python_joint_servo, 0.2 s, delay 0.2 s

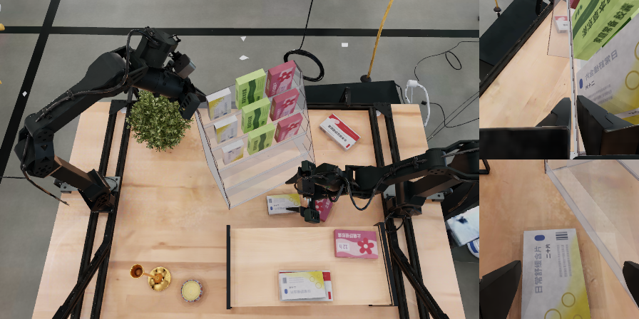R joints -4 82 22 19 -2 -5, 22 -120 58, 3 75 -66, 100 1 5, 76. L joints 41 84 92 -55 19 -1, 195 126 323, 15 -71 -69, -86 -44 27, 3. Camera -291 17 1058, 39 2 -92, 2 -100 -1
right.servo_j([-0.063, 1.424, 0.388, 0.337, -0.034, -0.080])
right.gripper.move(0.076)
left.servo_j([0.712, 1.474, 1.607, -0.960, 0.338, -0.022])
left.gripper.move(0.003)

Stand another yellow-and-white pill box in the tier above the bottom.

right.servo_j([-0.081, 1.478, 0.432, 0.265, -0.142, -0.129])
right.gripper.move(0.077)
left.gripper.move(0.000)
